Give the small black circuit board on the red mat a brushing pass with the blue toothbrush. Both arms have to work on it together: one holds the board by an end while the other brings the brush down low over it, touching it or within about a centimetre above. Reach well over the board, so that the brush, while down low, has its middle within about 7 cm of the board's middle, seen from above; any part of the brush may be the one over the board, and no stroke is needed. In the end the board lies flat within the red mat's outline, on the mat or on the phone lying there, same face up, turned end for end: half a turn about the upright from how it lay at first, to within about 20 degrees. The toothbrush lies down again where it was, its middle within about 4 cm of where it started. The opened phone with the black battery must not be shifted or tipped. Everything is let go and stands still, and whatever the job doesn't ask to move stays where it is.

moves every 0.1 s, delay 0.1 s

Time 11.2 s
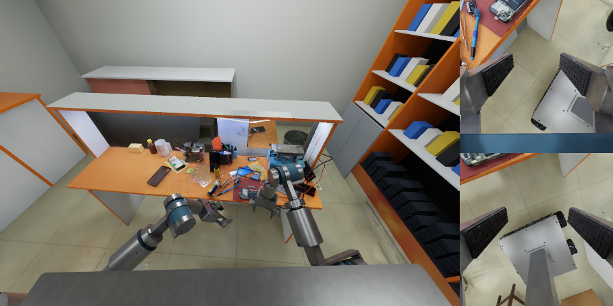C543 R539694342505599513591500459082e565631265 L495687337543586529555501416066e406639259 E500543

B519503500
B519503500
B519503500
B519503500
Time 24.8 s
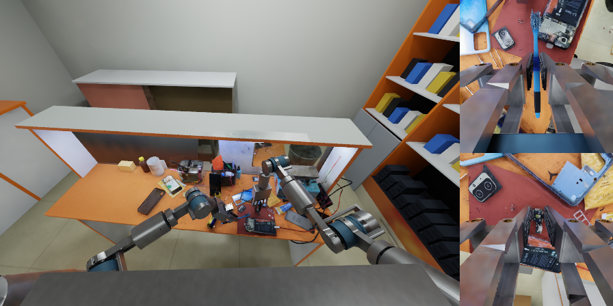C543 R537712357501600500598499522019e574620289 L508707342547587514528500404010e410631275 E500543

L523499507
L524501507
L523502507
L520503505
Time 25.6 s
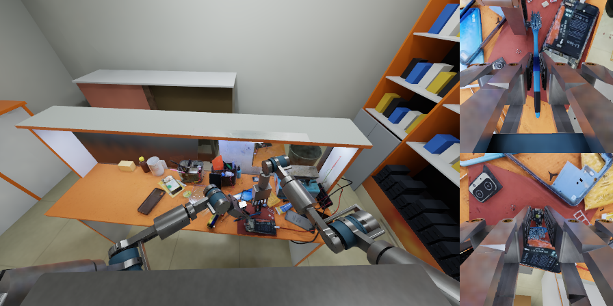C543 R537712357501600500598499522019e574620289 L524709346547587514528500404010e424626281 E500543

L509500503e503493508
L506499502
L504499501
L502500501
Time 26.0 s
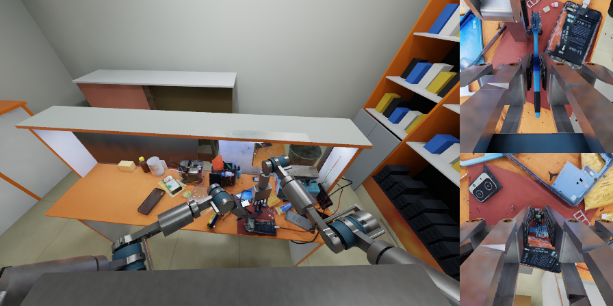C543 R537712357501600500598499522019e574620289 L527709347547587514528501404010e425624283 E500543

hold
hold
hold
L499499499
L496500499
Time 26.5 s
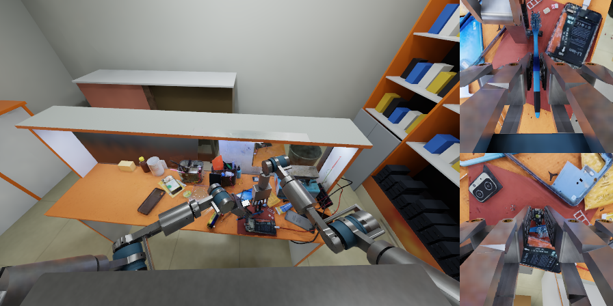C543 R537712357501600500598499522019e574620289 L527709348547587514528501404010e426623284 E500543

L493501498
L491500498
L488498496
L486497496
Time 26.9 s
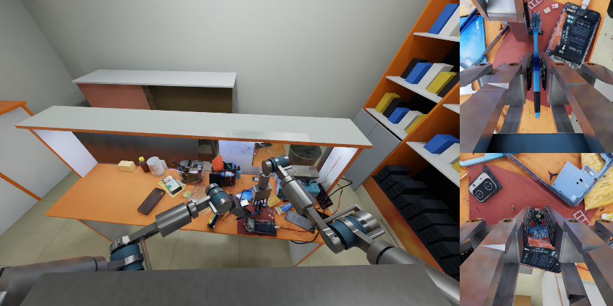C543 R537712357501600500598499522019e574620289 L525708347547587515528501404010e423625283 E500543

R501500500500508500500 L481496494
R502500499500515500500 L476494493
R503500498500526500500 L480497495500498500491
R504500497500537500500 L486500498500496500491
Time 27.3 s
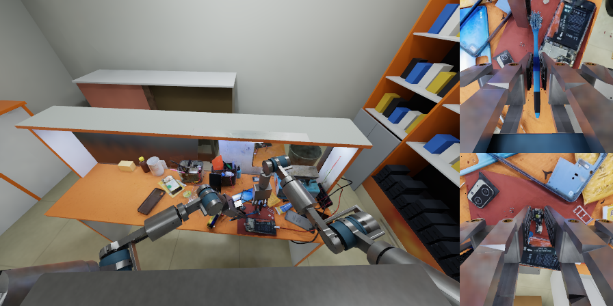C543 R538712357501600500600499505019e574621289 L517706345547587515529501404010e415628280 E500543

R504500497500541500500 L481502499500493500491
R504500496500541500500 L474501499500491500491
R504500496500541500500 L470502498500490501491
R504500496500542500500 L471502497500490501491e487513475
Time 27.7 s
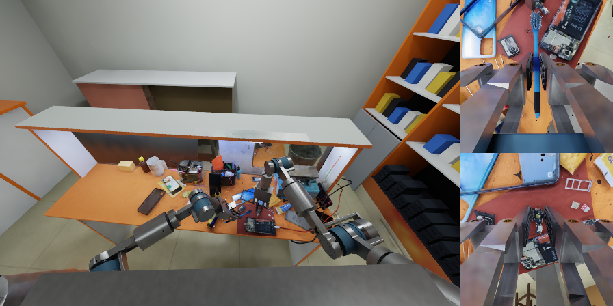C543 R540712356501600500584500446019e572622286 L509705344546587520539500408010e410632274 E500543

R503500497500542500500 L478510498500493500491e493511477
R503500497500542500500e500504495 L485519498500495500491
R504500496500542500500e501504494 L493519499
R505500497500541500500 L498516499
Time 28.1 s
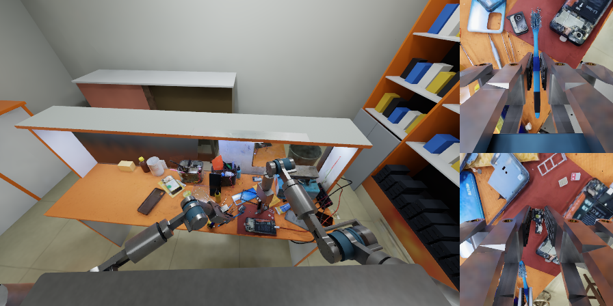C543 R540711354500600500534500406019e571623283 L501710343544587524547501412010e406636267 E500543

R505501496500541500500 L500512500
R504500496500540500500 L500509500
R502503497500529500500 L500506500
R501507498500519500500 L499505500
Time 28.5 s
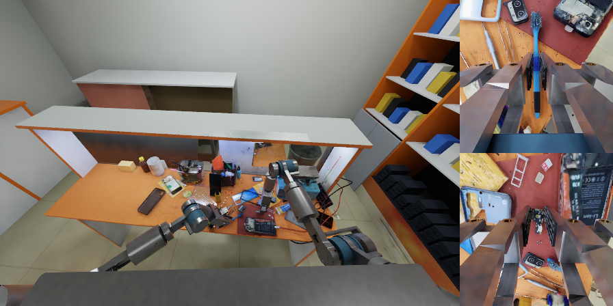C543 R543712353500600500475500403019e569625281 L500715343543587524548501412010e406636266 E500543

R500509499500509500500 L500503500
R500509500e507502501
R500507500e508502502
R501506500
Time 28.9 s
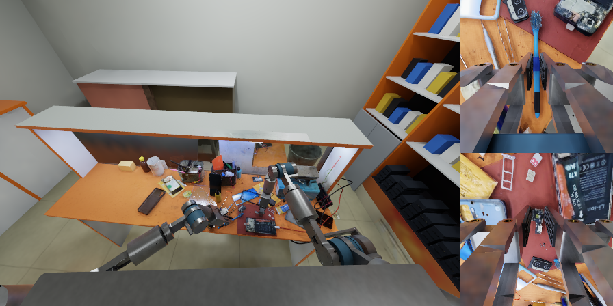C543 R542715352500600500463500407019e569625280 L500716343543587524548501412010e406636266 E500543

R501504500
R500502500
hold
hold
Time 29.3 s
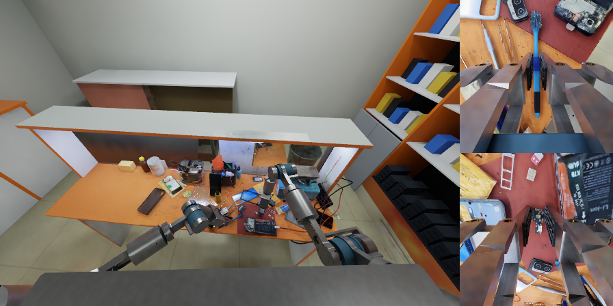C543 R542716353500600500463500407019e570625280 L500716343543587524548501412010e406636266 E500543

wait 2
R500500500500500500514 L500500500500500500515
R500500500500500500511 L499500500500500500515
R500500500500500500508 L500500500500500500513
hold
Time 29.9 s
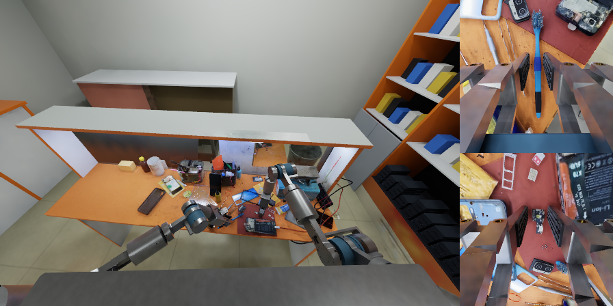C543 R543716353500600500463500407029e570625280 L500716344543587525548501412021e406636266 E500543

hold
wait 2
R500493500 L500493500
R500486500 L500486500
R500477500 L496476498
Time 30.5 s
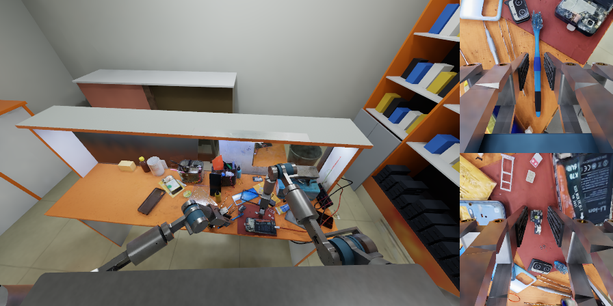C543 R543715352500600500463500407029e570625280 L500714344543587525548501412022e406636266 E500543

R500470500 L492469496
R500470500 L490470495
R500473501 L490474494
R500481501e506499505 L493482496
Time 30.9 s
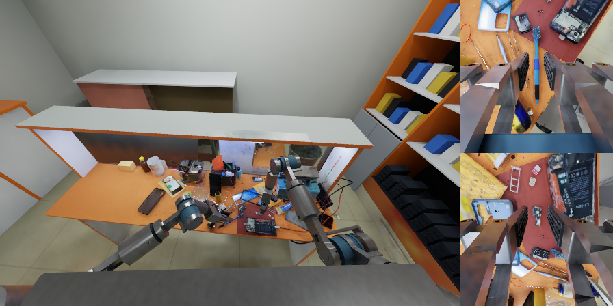C543 R543704352500600500463500407029e570625281 L497702342543587525548501412022e404636265 E500543

R500487500e508500505 L495488497
R499494500 L498494499e503502496
Le504502496
hold
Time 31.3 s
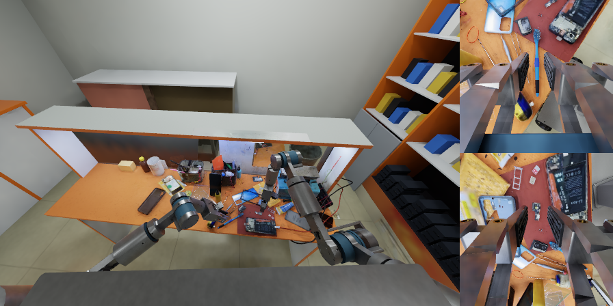C543 R542699352500600500464500407029e571624283 L495698341543587525548501412022e402637265 E500543

hold
hold
hold
hold
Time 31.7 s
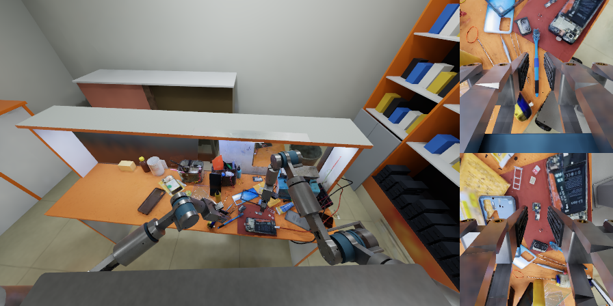C543 R542699352500600500464500407029e571624283 L496698341543587525548501412022e403637265 E500543

hold
hold
hold
hold
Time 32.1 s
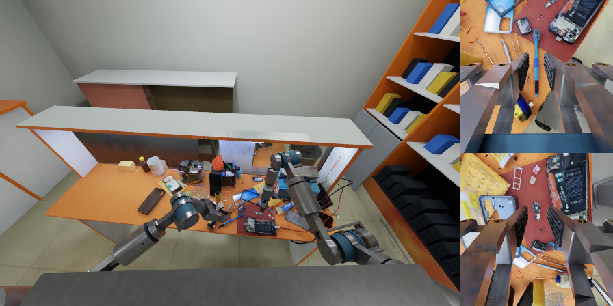C543 R542699352500600500464500407029e571624283 L496698341543587525548501412022e403637265 E500543

hold
hold
hold
hold
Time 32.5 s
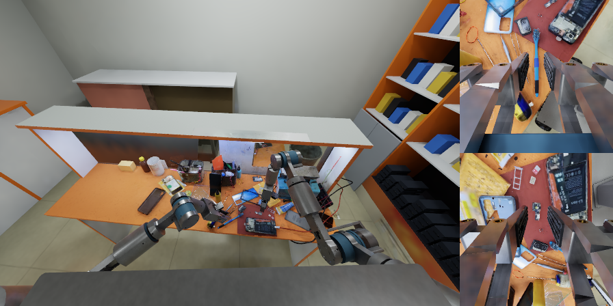C543 R542699352500600500464500407029e571624283 L496698341543587525548501412022e403637265 E500543

done
